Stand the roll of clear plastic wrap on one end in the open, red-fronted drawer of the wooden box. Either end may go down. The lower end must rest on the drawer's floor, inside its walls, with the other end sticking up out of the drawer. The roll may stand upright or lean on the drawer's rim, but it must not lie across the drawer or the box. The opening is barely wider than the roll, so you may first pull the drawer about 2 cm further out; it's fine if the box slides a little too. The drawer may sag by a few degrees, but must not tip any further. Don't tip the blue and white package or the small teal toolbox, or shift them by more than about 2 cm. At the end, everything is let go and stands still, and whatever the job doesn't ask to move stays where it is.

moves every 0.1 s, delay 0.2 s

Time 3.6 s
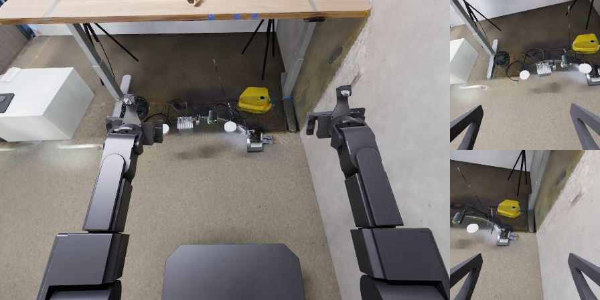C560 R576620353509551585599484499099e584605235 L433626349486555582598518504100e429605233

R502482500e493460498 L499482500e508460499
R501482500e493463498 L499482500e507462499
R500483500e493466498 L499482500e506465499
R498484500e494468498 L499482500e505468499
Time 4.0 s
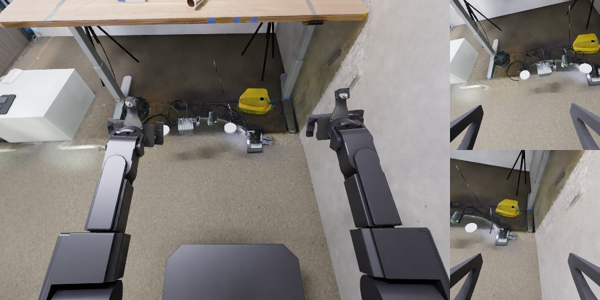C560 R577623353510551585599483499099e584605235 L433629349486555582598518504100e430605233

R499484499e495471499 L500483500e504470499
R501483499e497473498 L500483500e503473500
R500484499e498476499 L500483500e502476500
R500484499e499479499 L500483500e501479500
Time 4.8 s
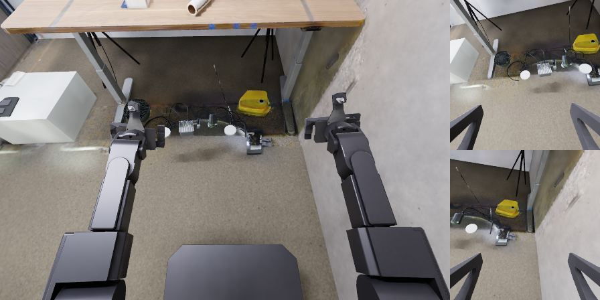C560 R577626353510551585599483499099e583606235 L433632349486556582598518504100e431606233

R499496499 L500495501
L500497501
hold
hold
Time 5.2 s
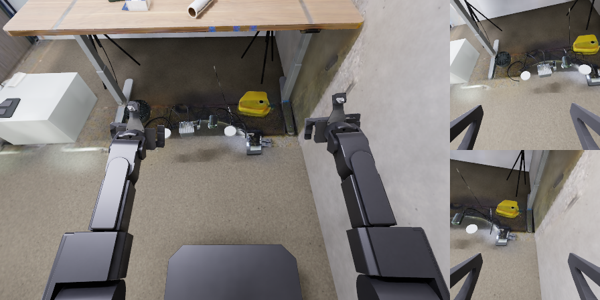C560 R577626353510552585599483499099e583605235 L433632349486556582598518504100e431606233

R501492505498496498494 L505485503501505499500
R503485509496493496494 L509472506502509498500
R509471517496489493485 L511450511505513496500
R513458524496486492489 L509437515506516496500
R513455526495486491484 L508428518508517497500
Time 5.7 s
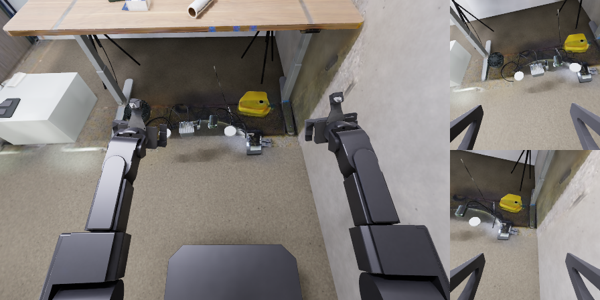C560 R577625354503559581598481510088e587603239 L438627349499558581599512492100e428604234

R512459524495486491490 L508429517507517497500
R509463523494485491484 L509433515506517497500
R513467521492486491489 L509433516507516496500
R515468522492486491483 L510433516506516496500
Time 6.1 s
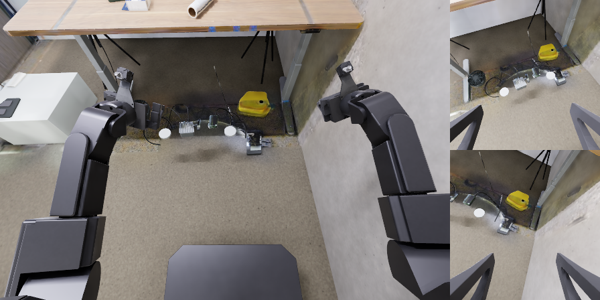C560 R579610362493567574590472533066e599594252 L444603354525553581594506467100e418599242

R516467522493487491489 L510436515505516496500
R516469521492487491484 L510436515506516496500
R515470520492487491490 L510441514505516496500
R516469521492488492484 L512444514503517497500
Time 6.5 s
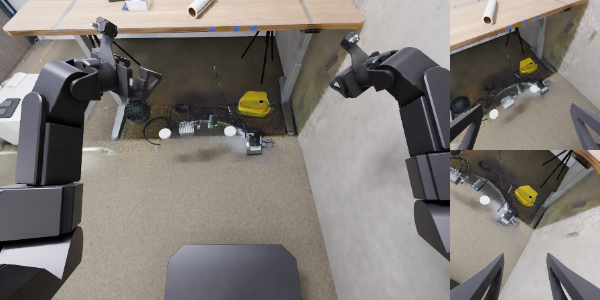C560 R581598369485576563576468556044e608581267 L450577359549545575583502445100e411591256

R516469521491488492490 L512445515503517497500
R517470521491488491484 L508452514503513497500
R518470520491488492489 L505463512501510497500
R517475516491491494485 L502483506500506498500
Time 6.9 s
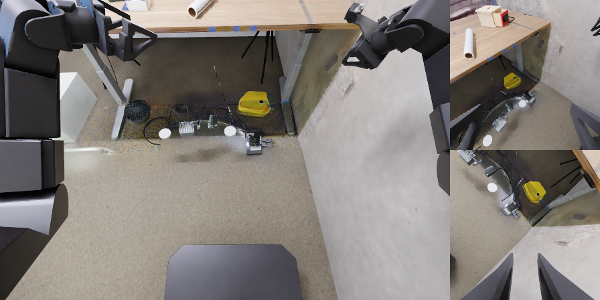C560 R583586377483584551558467575023e611565281 L456555363568538563568501427100e407581269

R517482513493495495491 L498495505
R511489509494496496500 L498501501
R509492506495496497500 L498501501
R504493505497497498500
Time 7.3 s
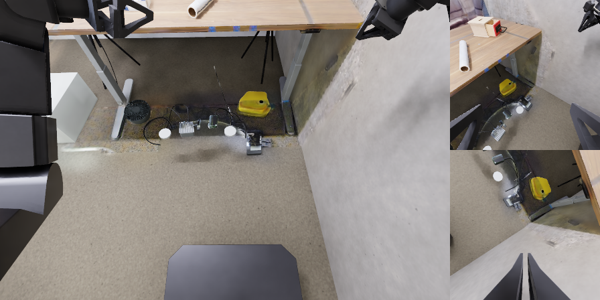C560 R588577382484590541545470584005e611550292 L457550365571537560564501423100e406576275

R502493505497498499494e500477508 L499501501
R502494504497497498494e500477508
R506492504497498497500
R507490505498499498500
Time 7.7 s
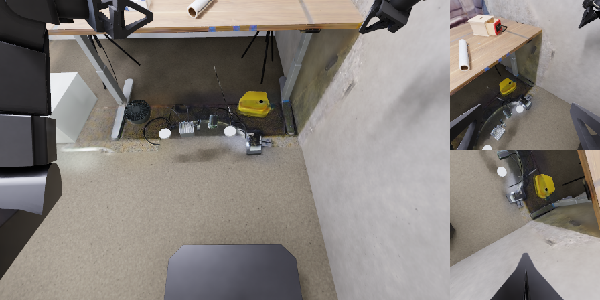C560 R588576384484592536539472588000e610542296 L457551365571537559564500423100e406576274

R503492504498498499500
R501494504498498499500
R502496502e500484504
R501497501e501489501
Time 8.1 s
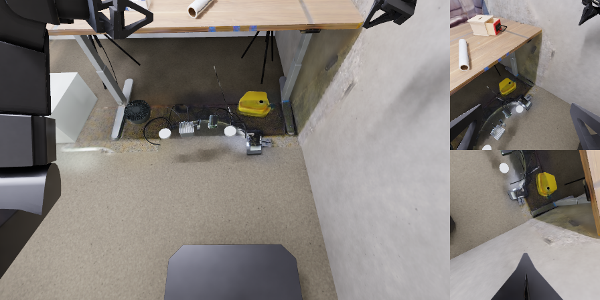C560 R590573385485593534536473589000e609537298 L457551365571537559564500423100e405576274

R505498499
R507497500
R506496500
R506496500
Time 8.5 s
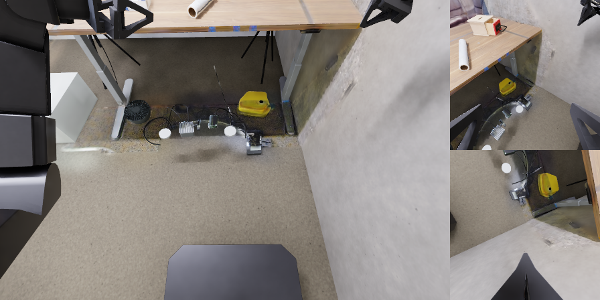C560 R588573386485593533535474590000e608534299 L457551365571537559564500423100e405576274

R505497500
R505498499
R503499499
hold
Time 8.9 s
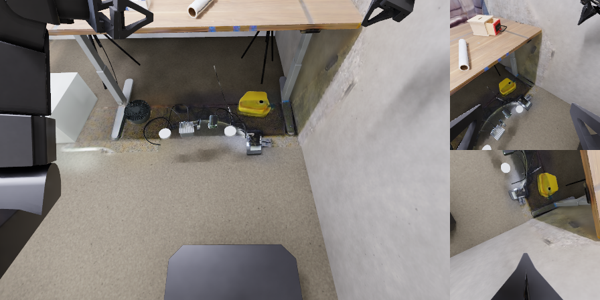C560 R589573386485593533536473590000e608534299 L457551365571537559564500423100e405576274

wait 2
B505500499
B510501500
B515501500
B519501500
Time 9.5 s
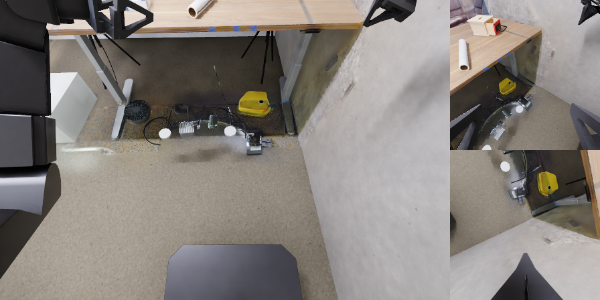C560 R589573386485593533536474590000e609534300 L457551365571537559564500423100e405576275

B520501500
B520501500
B520501500
B520502500
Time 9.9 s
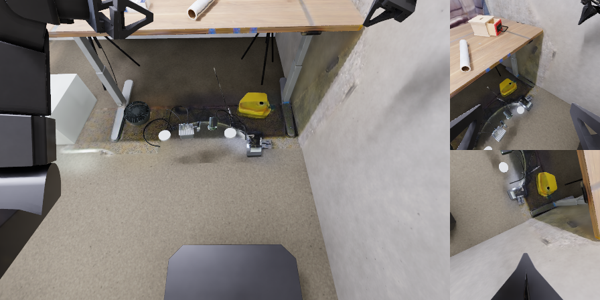C560 R589573386485593533536474590000e609534299 L457551365571537559564500423100e405576274

B520502500
B520502500
B520502500
B520501500
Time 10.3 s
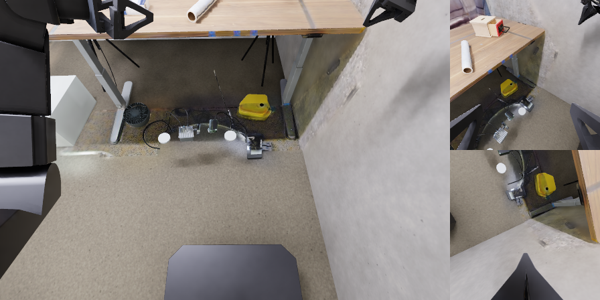C560 R589573386485593533536474590000e609534299 L457551365571537559564500423100e405576274

B520501500
B520501500
B520502500
B520502500
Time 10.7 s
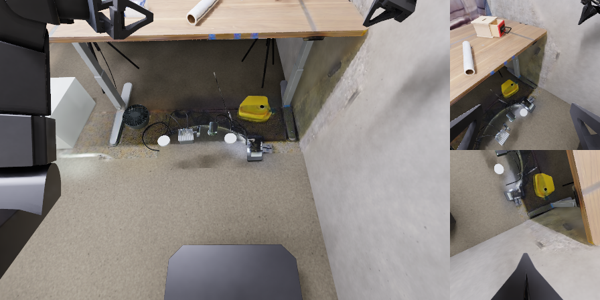C560 R589573386485593533536474590000e609534299 L457551365571537559564500423100e405576274

B520502500
B521502500
B521501500
B521501500
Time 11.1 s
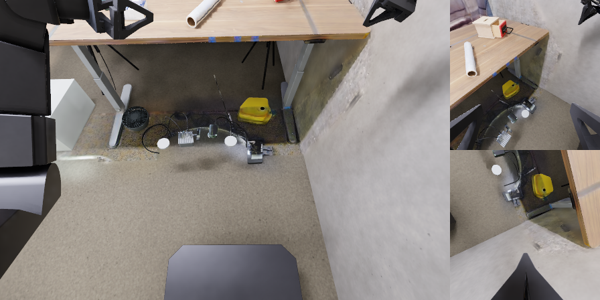C560 R589573386485593533536474590000e609534299 L457551365571537559564500423100e405576274

B520501500
B520502500
B520502500
B520502500
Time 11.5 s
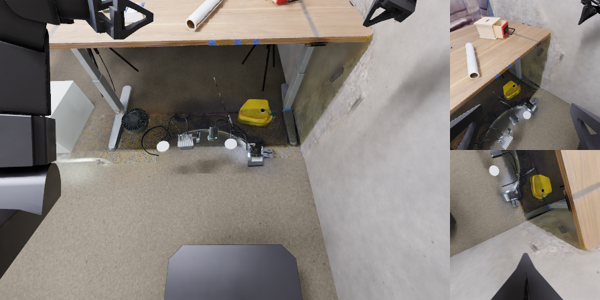C560 R589573386485593533536474590000e609534299 L457551365571537559564500423100e405576274

B520502500
B520501500
B520501500
B520501500
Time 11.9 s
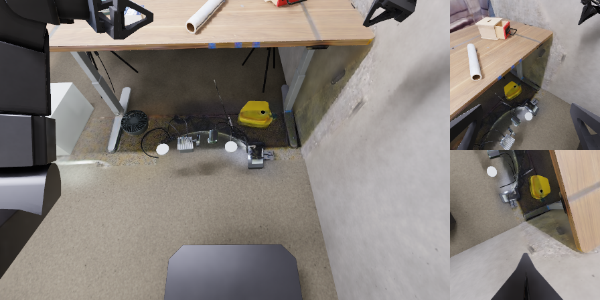C560 R589573386485593533536474590000e609534299 L457551365571537559564500423100e405576274

B520502500
B520502500
B520502500
B520502500
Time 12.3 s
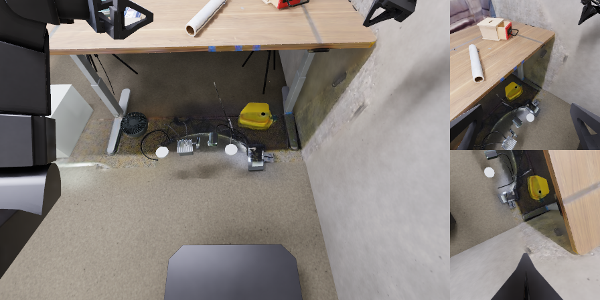C560 R589573386485593533536474590000e609534299 L457551365571537559564500423100e405576274

B520502500
B520501500
B520501500
B520501500
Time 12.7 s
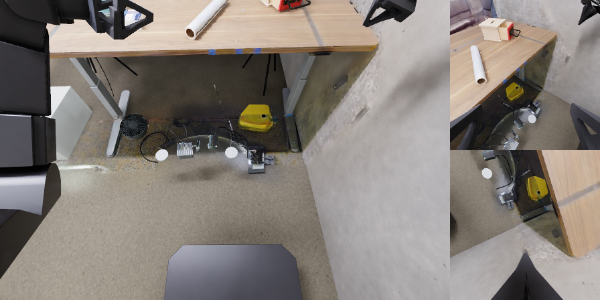C560 R589573386485593533536474590000e609534299 L457551365571537559564500423100e405576274

B521502500
B521502500
B521502500
B520502500
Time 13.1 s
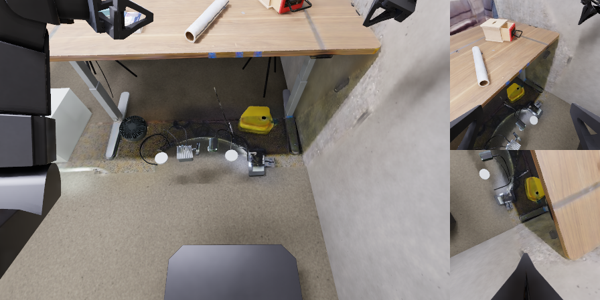C560 R589573386485593533536474590000e609534299 L457551365571537559564500423100e405576274

B520501500
B520501500
B520501500
B520502500
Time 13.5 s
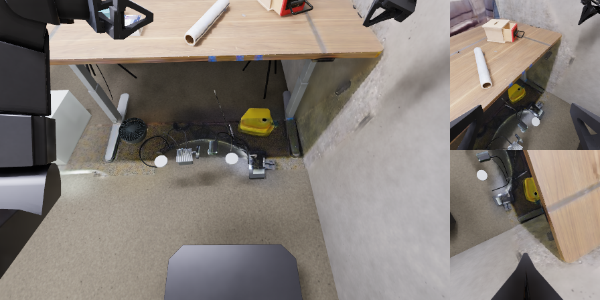C560 R589573386485593533536474590000e609534299 L457551365571537559564500423100e405576274

B520502500
B520502500
B520502500
B520501500
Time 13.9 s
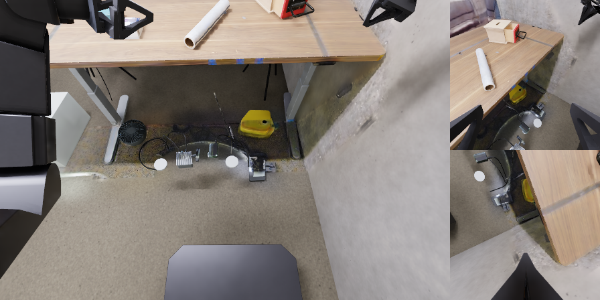C560 R589573386485593533536474590000e609534299 L457551365571537559564500423100e405576274

B520501500
B520501500
B520502500
B520502500
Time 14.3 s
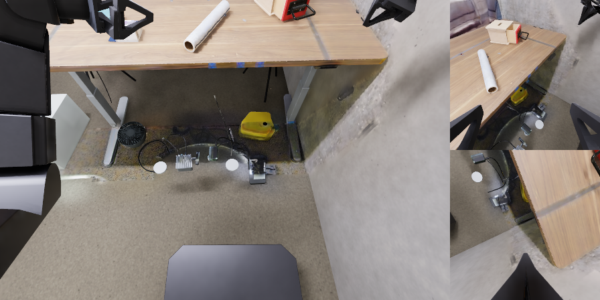C560 R589573386485593533536474590000e609534299 L457551365571537559564500423100e405576274

B520502500
B520502500
B521501500
B521501500
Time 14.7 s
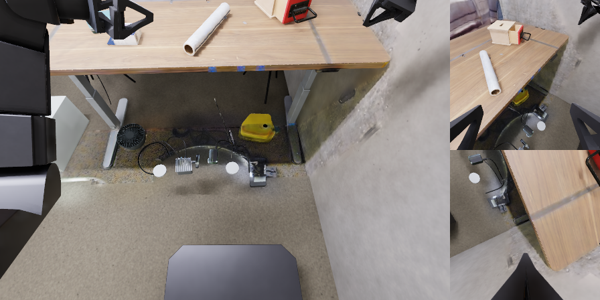C560 R589573386485593533536474590000e609534299 L457551365571537559564500423100e405576274

B521501500
B520502500
B520502500
B520502500
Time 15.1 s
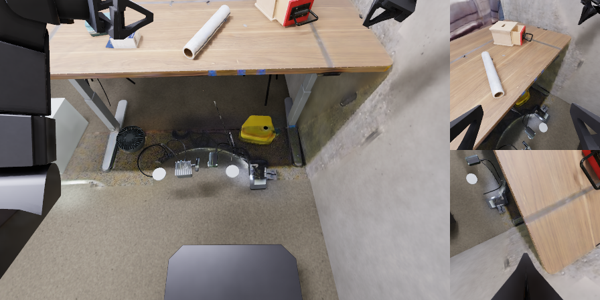C560 R589573386485593533536474590000e609534299 L457551365571537559564500423100e405576274

B520502500
B520501500
B520501500
B520501500
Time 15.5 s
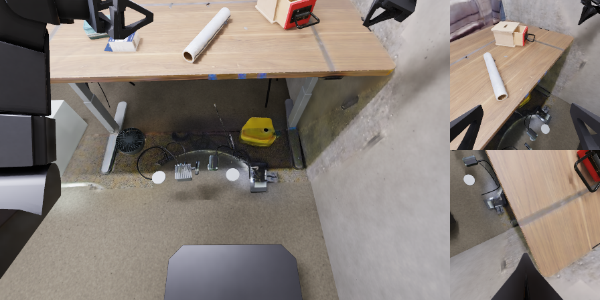C560 R589573386485593533536474590000e609534299 L457551365571537559564500423100e405576274

B520502500
B520502500
B520502500
B520502500
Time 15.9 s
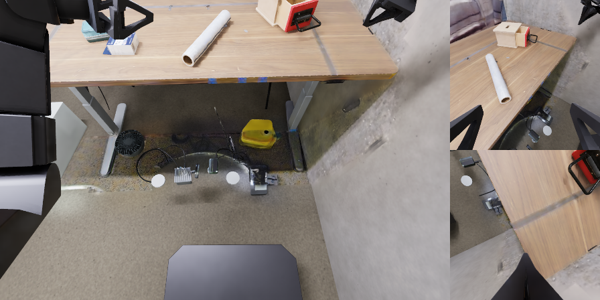C560 R589573386485593533536474590000e609534299 L457551365571537559564500423100e405576274

B520502500
B520502500
B520501500
B520501500
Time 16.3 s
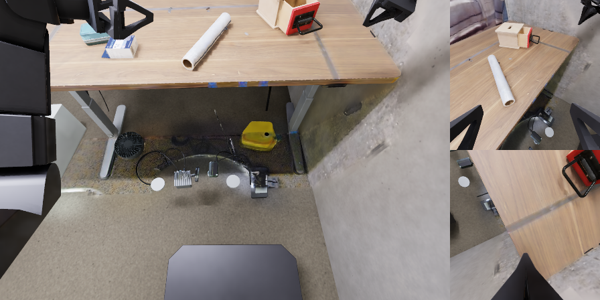C560 R589573386485593533536474590000e609534299 L457551365571537559564500423100e405576274

B520501500
B521501500
B521502500
B521502500
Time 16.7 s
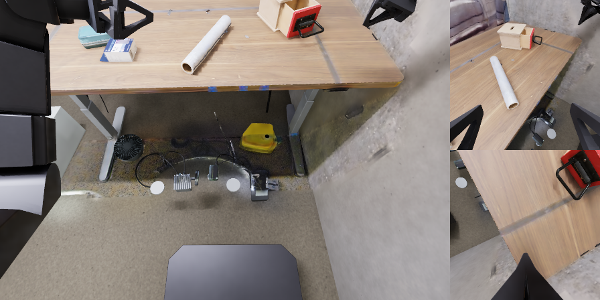C560 R589573386485593533536474590000e609534299 L457551365571537559564500423100e405576274

B520502500
B520502500
B520502500
B520502500
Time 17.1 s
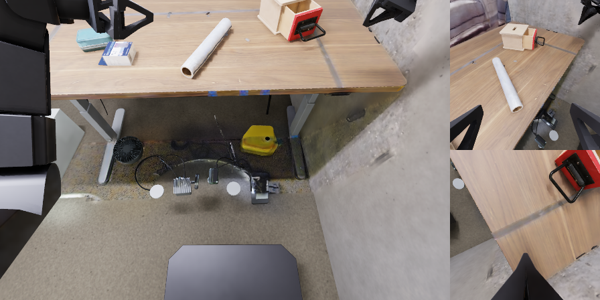C560 R589573386485593533536474590000e609534299 L457551365571537559564500423100e405576274

B520501500
B520501500
B520501500
B520501500
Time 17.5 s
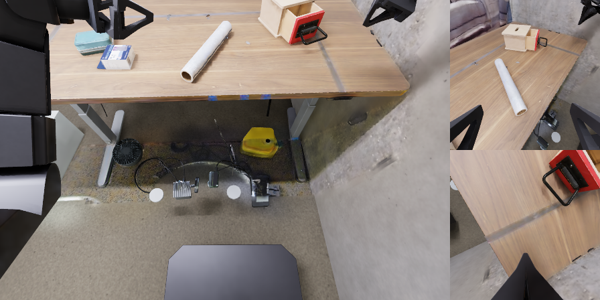C560 R589573386485593533536474590000e609534299 L457551365571537559564500423100e405576274

B520502500
B520502500
B520502500
B520502500
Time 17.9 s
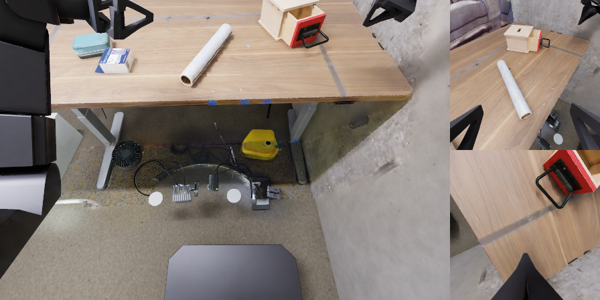C560 R589573386485593533536474590000e609534299 L457551365571537559564500423100e405576274

B520502500
B520501500
B520501500
B520501500
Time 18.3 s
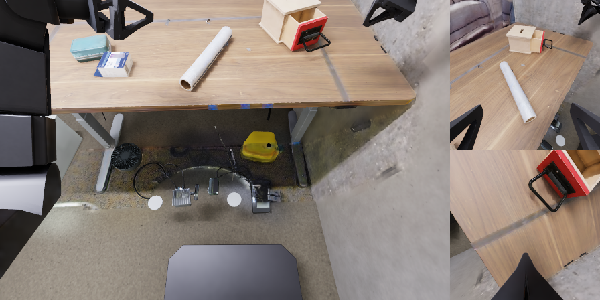C560 R589573386485593533536474590000e609534299 L457551365571537559564500423100e405576274

B521502500
B521502500
B521502500
B520502500
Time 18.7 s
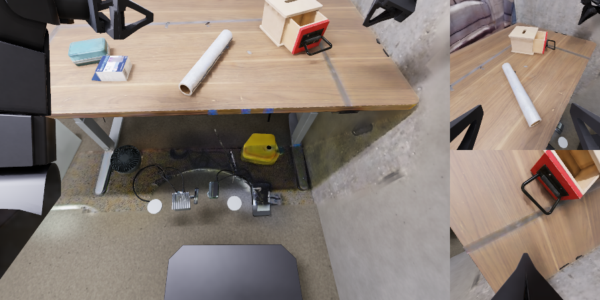C560 R589573386485593533536474590000e609534299 L457551365571537559564500423100e405576274

B520501500
B520501500
B520501500
B520502500
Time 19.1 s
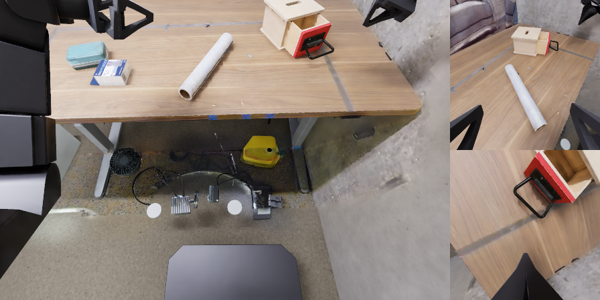C560 R589573386485593533536474590000e609534299 L457551365571537559564500423100e405576274

B520502500
B520502500
B520502500
B520502500
